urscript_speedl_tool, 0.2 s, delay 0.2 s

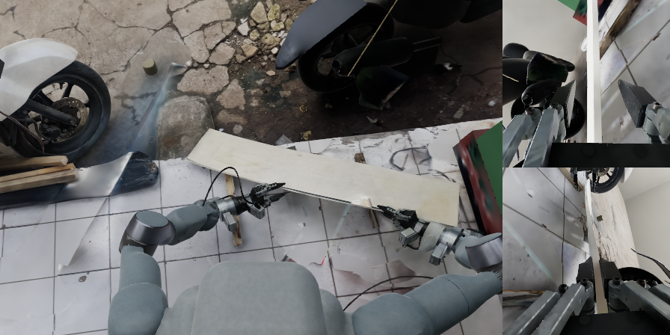R 418 1321 303, -75 36 55, -8 -88 48, 7. L 103 1398 389, 92 13 36, 7 87 -50, 49. Camera 1502, -1 95 32, 100 1 0

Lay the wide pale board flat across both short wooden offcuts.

speedl(in_tool([0.000, 0.000, 0.000, 0.00, 0.00, 0.00]), a=5) # right
rq_move(255) # right
speedl(in_tool([-0.017, 0.007, 0.035, 0.01, 0.00, 0.00]), a=5) # left
rq_move(132) # left
